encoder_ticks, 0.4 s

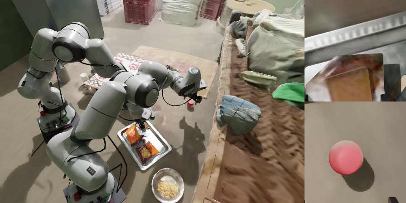R joints 17 56 -12 -79 21 147 -24, 784 -161 109, 25 7 -97, 31 -95 1, 88. L joints -36 37 -3 -129 30 171 -52, 394 -84 30, 11 -3 -99, -29 -96 0, 72. Camera 73 -608 1008, 41 52 -75, 79 -62 0
2244,2681,1912,1149,2291,3723,1774,88,1639,2470,2012,575,2384,3995,1460,72

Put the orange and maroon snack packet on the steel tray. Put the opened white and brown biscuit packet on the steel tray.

2244,2681,1912,1148,2291,3723,1774,88,1615,2497,2034,597,2390,4009,1444,86
